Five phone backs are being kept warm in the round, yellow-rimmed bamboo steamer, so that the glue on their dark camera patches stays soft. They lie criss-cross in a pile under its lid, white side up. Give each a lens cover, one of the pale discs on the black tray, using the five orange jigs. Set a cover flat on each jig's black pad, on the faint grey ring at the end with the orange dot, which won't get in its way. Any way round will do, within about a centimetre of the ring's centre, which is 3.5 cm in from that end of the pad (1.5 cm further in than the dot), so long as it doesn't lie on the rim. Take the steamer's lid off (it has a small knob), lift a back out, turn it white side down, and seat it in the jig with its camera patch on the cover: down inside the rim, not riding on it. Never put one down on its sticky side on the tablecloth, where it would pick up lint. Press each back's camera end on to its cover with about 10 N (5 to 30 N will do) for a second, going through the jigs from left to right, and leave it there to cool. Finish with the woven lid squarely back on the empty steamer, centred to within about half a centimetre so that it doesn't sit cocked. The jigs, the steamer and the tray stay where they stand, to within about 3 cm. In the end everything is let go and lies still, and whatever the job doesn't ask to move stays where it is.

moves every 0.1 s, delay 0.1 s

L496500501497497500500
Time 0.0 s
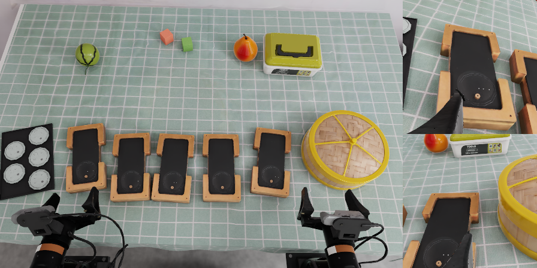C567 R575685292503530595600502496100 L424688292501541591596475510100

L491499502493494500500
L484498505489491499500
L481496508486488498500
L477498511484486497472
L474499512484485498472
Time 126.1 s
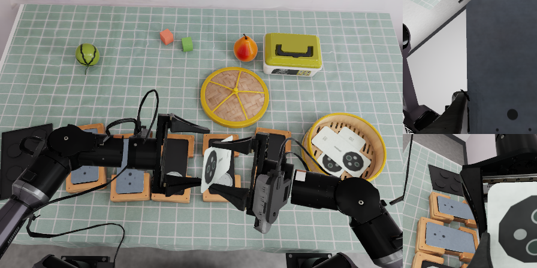C567 R506633291407525528508440579073 L502635296597522503511439579094

R503484497505500502490
R503488498504500502490
R501493498
R501497499
R500498500
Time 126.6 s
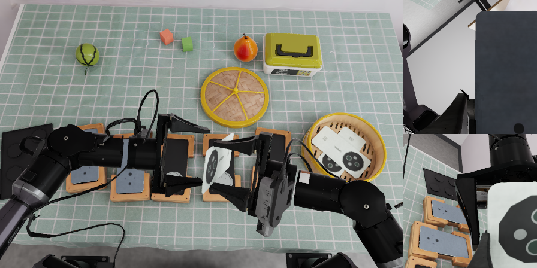C567 R506629290407523529509437577073 L502635296597522503511439579094

hold
hold
hold
hold
hold
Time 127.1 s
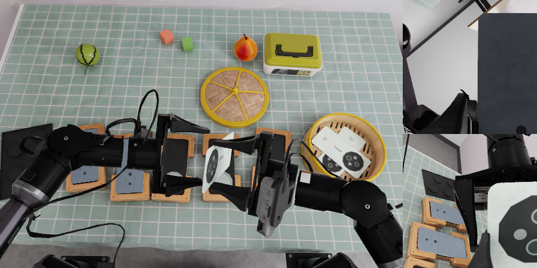C567 R506629290407522529509436577073 L502635296597522503511439579094

hold
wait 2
L506500501500500499500
L512501500500500497500
L511501501
L512504503500499498500
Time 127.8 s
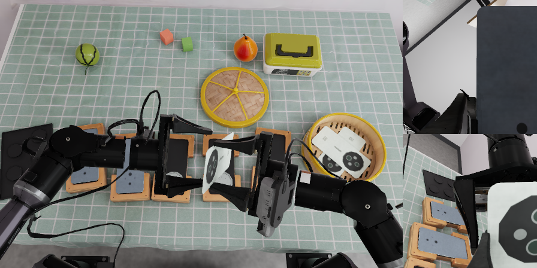C567 R506629290407522529509436577073 L505633295598519503510438578094

L511508504498499499500
L510510504
L509511504
L510511504
L508511504
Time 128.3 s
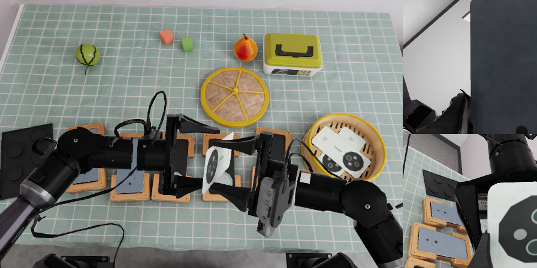C567 R506629290407522529509436577073 L508633295599517503508438578094

L508511505
L509510505
L507509504
L505508504
L503507504
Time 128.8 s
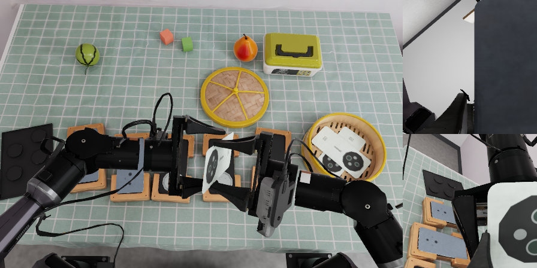C567 R506629290407522529509436577073 L510634295598517503508439579094

L503507504
L503507504
L503507504
L502506503500500500468
L501503502500500500468
L500502500500500500482
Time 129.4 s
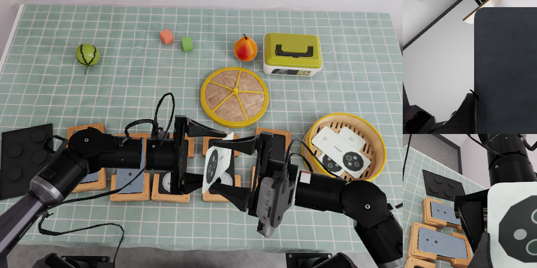C567 R507629291407522530509436576073 L511636296598518503509438578073

L500501501499500500490
L500501501499500500490
L500501501499500500490
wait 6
R500500500500500500518
R500500500500500500518
R500500500500500500512
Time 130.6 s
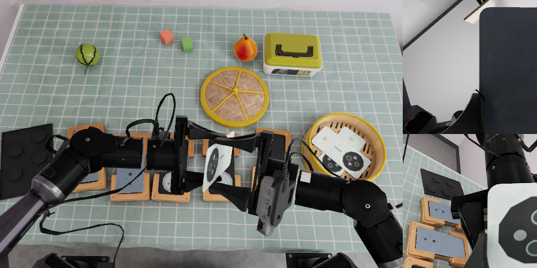C567 R507629291407522530509436576088 L511637297598518502509439579073

L499498499
L499498499
L499498499
L499498499
L499498499
L500498498
R508499497 L493501501502500501490
R515497495 L486505504
R523501500498502497500 L483514506506502507490
R528506506497504495500 L483523504510505513490
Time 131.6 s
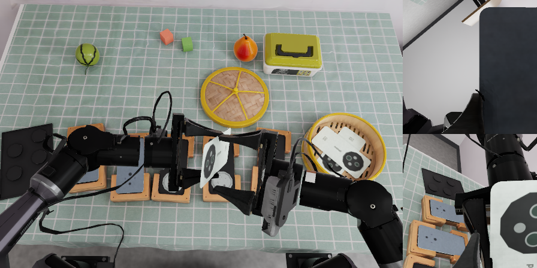C567 R510629290407523530509437577089 L508638299598519504509439579073

R525514516494507493500 L486530504513507518490
R520520523493508491500 L487532506514508520490
R518524528492510490500 L488534508514508521490
R519526532491511489500 L488535509514508521490
R521528533490511489500 L488535509514507522490
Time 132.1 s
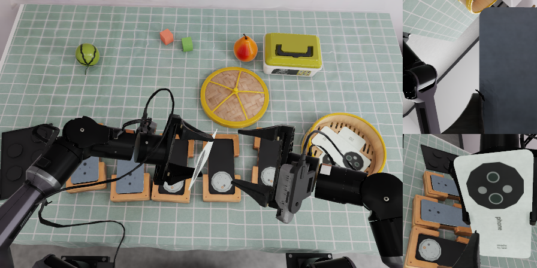C567 R519635298414535536511444582089 L502649301591542502531430565073

R523527533490511489500 L487535509514507522490
R524527531490511489500 L487535510515507521490
R525527529490511489500 L488535510515507521490
R527528528490512489500 L489535512515507521490
R529528527490512490500 L489534513515507521490
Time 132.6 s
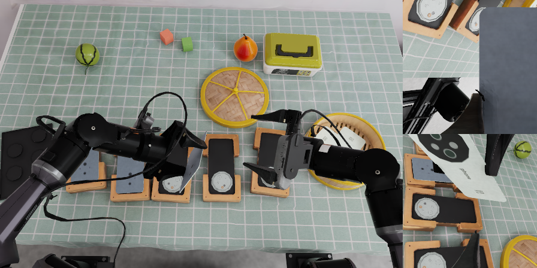C567 R527647310425553540516456588089 L496662305576565504556432548073

R530527525491512490500 L488534513515507521490
R531526524491511490500 L488533513515507521490
R532525523491511490500 L488533513516506521490
R534525523491512490500 L488533514515506521490
R535526521490512490500 L487533514515505521490
